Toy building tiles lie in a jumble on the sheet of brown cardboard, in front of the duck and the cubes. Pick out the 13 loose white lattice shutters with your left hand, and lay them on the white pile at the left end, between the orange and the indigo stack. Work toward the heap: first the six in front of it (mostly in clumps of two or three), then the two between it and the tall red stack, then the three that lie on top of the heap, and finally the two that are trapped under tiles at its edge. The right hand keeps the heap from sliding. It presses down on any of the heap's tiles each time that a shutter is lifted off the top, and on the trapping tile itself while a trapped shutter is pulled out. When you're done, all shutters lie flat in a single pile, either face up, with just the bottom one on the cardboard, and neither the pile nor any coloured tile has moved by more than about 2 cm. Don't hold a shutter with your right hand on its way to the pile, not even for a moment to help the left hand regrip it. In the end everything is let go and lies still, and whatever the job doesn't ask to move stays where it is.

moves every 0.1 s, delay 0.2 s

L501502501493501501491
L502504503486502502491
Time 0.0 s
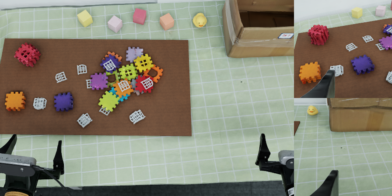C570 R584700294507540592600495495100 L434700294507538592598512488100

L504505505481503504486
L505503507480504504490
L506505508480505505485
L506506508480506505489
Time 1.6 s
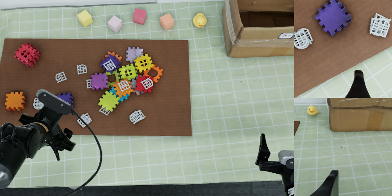C570 R584700294507540592600495495100 L443715306507595532585511449050

L514520519485514506500
L513519517487513505500
L511516514489512504500
L508514510492510503500
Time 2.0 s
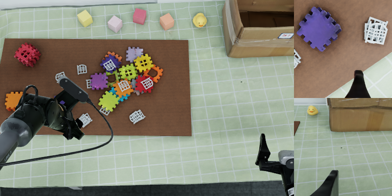C570 R584700294507540592600495495100 L448722312504599514576506435050

L506512507493507503500
L504510506495506502500
L504508505495505502500
L503507505496504501500
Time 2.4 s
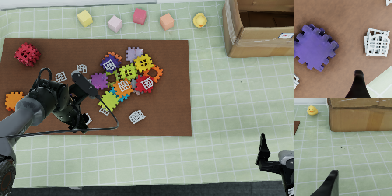C570 R584700294507540592600495495100 L450727316501600504569502428050

L503507504496504501500
L503507504496504501500
L503506503497504501500
L502503502498502501500
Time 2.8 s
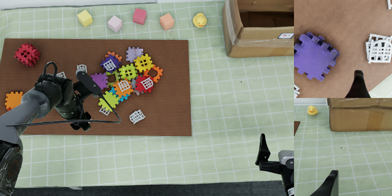C570 R584700294507540592600495495100 L451729317500600500566500425050

L502501501
hold
hold
hold
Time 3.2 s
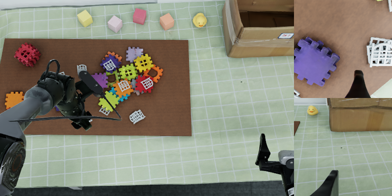C570 R584700294507540592600495495100 L451730318500600499565500424050

hold
hold
hold
hold
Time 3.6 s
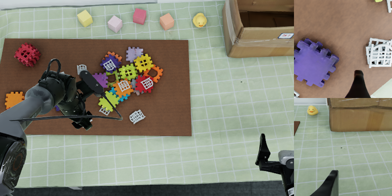C570 R584700294507540592600495495100 L452730318500600499565499424050

L505512500499497500500
L510523500499494501500
L509520501500494500500
L505510503502496500500
L500516502502498499500
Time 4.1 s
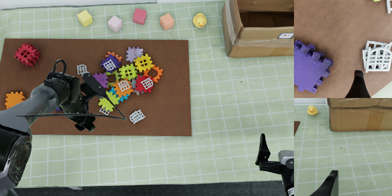C570 R584700294507540592600495495100 L453734317499600495567498426050

L498524500
L498526499
L498517499
L499508500
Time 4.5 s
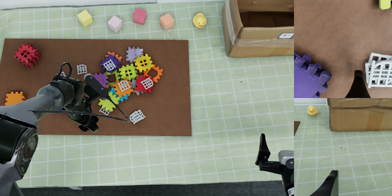C570 R584700294507540592600495495100 L454741317498600496568498427050

L499506500
L499506500
L499507500501499500489
L499506500501499500489
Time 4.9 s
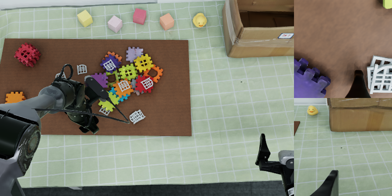C570 R584700294507540592600495495100 L454741317498600496568498427049

L500506499501499500483
L500506496500500500488
L501505495499500500485
L501505493498500500488
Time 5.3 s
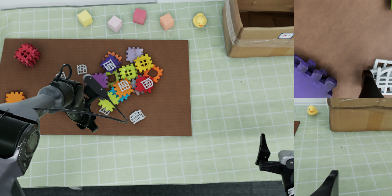C570 R584700294507540592600495495100 L453741319499600499569500427032

L501505493498500500489
L501505493498500500489
L501505493
L501488494
L502471495
L502473495
L502479498
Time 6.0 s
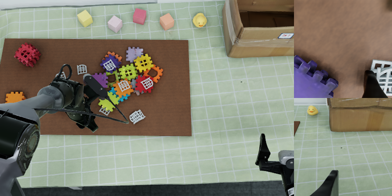C570 R584700294507540592600495495100 L453741318498600499568500427030

L502487501
L502490502
L502491502
L502491503
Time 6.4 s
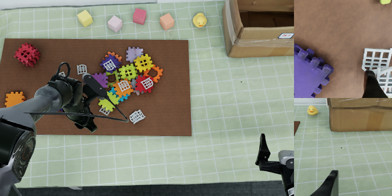C570 R584700294507540592600495495100 L453737317498600497568499427030

L502493502
L501495501
L501498500
hold
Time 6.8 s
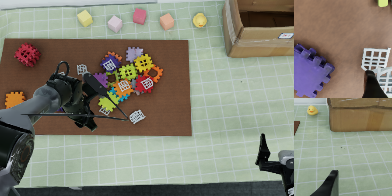C570 R584700294507540592600495495100 L453735318499600498568499427030

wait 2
L489495505500498500490
L478490510500495500490
L468487513500493500490
L463486515500492500490
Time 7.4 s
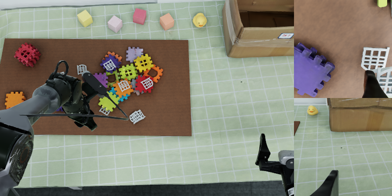C570 R584700294507540592600495495100 L452734318499600498569499428030

L461490515500492500490
L460494515500492500490
L459497515500493500490
L461501513499493500490
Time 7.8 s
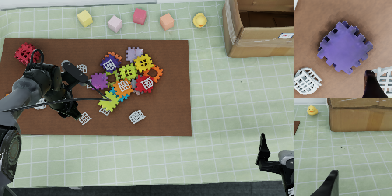C570 R584700294507540592600495495100 L441730324499600498576499435030

L472504508498495500490
L476505506498496500490
L479505505498496500490
L480505506498496500490
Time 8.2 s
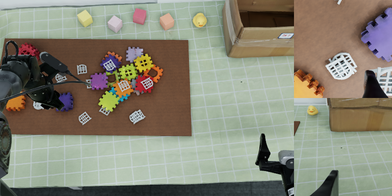C570 R584700294507540592600495495100 L430728329499600500580500441030

L481505505498497500490
L486505502
L489507501498498500490
L491509500
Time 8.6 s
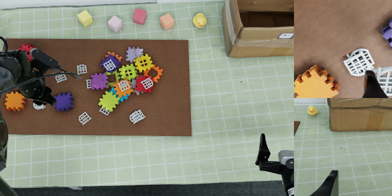C570 R584700294507540592600495495100 L424728331499600499583500444029

L491510501
L491510501
L491509502
L491509502500499500490
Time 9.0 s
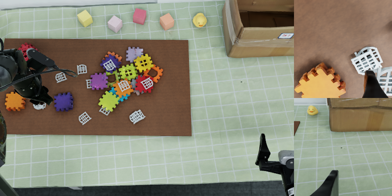C570 R584700294507540592600495495100 L421730332500600498583499445029

L493507501
L496506501
L497506501
L497505501
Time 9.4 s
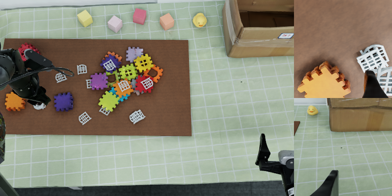C570 R584700294507540592600495495100 L420731332500600497584499445029

L497505501
L497505501
L498504501
L499503501
hold
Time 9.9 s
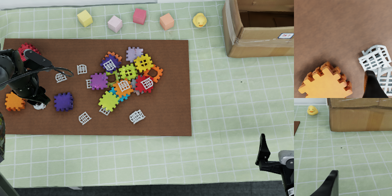C570 R584700294507540592600495495100 L419731332500600497584499445029

hold
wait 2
L500509500
L500518500
L500523499
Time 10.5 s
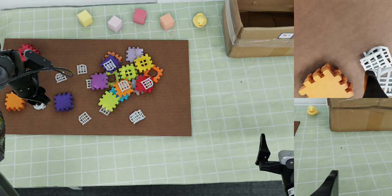C570 R584700294507540592600495495100 L419732332500600498584499445029

L501523497
L501515496
L501508497
L501503497
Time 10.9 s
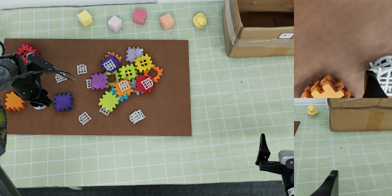C570 R584700294507540592600495495100 L419739333500600498584499446029

L501502497
L501501496499500499514
L501501496499500499508
L503488496499501499505
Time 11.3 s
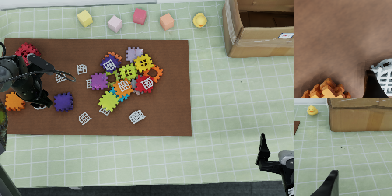C570 R584700294507540592600495495100 L419740333500600498584499446031

L504475496
L516471493499505500500
L527473490499507500500
L537481488500510500500
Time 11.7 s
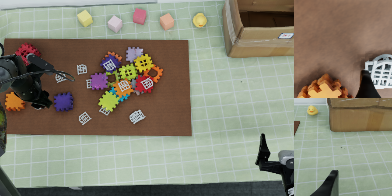C570 R584700294507540592600495495100 L420737332500600498584499445038

L541488483499510500500
L541492481499509501500
L542494482499509501500
L527495488500506501500
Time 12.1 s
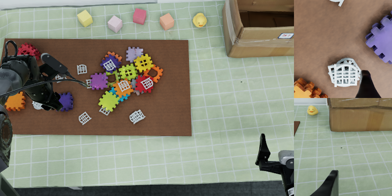C570 R584700294507540592600495495100 L431731328501600498577498436038

L524496491501506501505
L522497491501505501505
L523497491501506501500
L516497495501504501500
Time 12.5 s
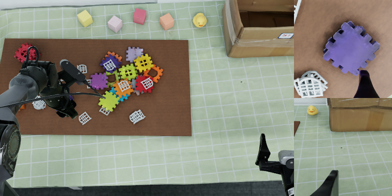C570 R584700294507540592600495495100 L442731324500600496572497430041

L513497497502503500500
L511498498502503500500
L512499497502503501500
L510499498502503501500
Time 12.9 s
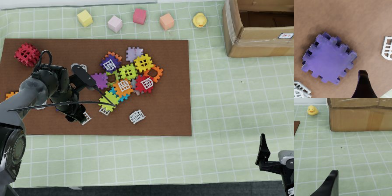C570 R584700294507540592600495495100 L447732321500600496568497427042

L509499498
L508498498501502501500
L508499498501503501500
L508499498501503501500
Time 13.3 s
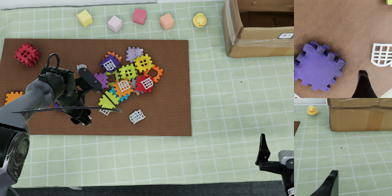C570 R584700294507540592600495495100 L451732320500600496566497425042

L505499499
L502499500
hold
hold
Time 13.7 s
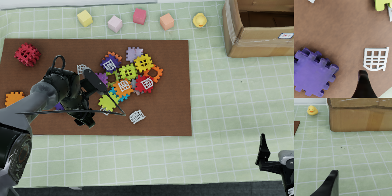C570 R584700294507540592600495495100 L453732319500600496565497424042

hold
hold
hold
hold
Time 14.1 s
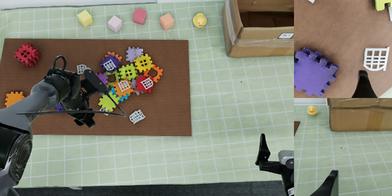C570 R584700294507540592600495495100 L453732319499600497564498424042

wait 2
L501514500
L501526500
L501534500
L501530499
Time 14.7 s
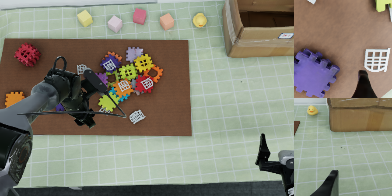C570 R584700294507540592600495495100 L453734320499600498564499423042

L500518499
L500509499
L500505498
L500505498
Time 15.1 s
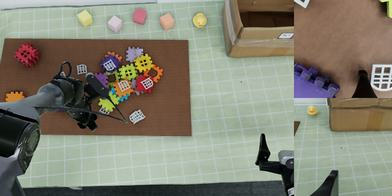C570 R584700294507540592600495495100 L454741320499600498564499423042

L500505497499500500493
L500504498499500500493
L499504498499500500488
L499503497499500500491
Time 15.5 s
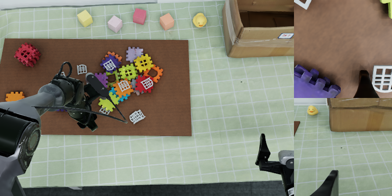C570 R584700294507540592600495495100 L454741320499600499564500423038

L499503496498500500486
L500503495498501500490
L500503495498500500492
L500503495498500500492
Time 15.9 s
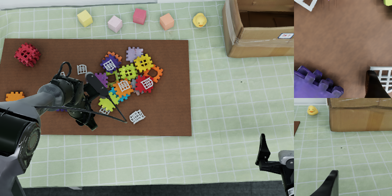C570 R584700294507540592600495495100 L453741321499600500564500423027

L500502496498500500492
L501485497
L501468498
L501470498
L502475506
L503483511505500499490
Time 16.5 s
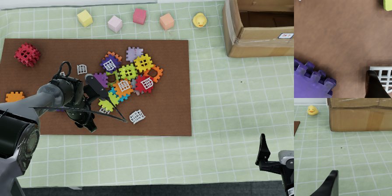C570 R584700294507540592600495495100 L453738317498600494564497423027

L503486512505500499490
L503486512505500498490
L502486512505500498490
L501489510504500499490
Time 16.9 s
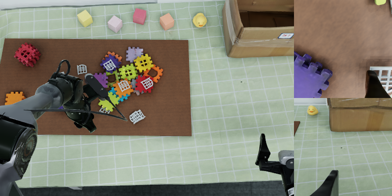C570 R584700294507540592600495495100 L453737317498600494564497423027

L501493506
L500497502
hold
hold
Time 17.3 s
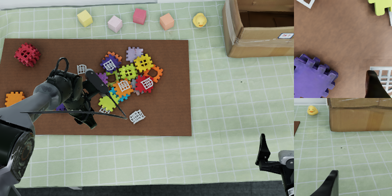C570 R584700294507540592600495495100 L454734320499600498564499423027

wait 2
L489498504500497500490
L478496508500493500490
L469495511500490500490
L465495512500490500490
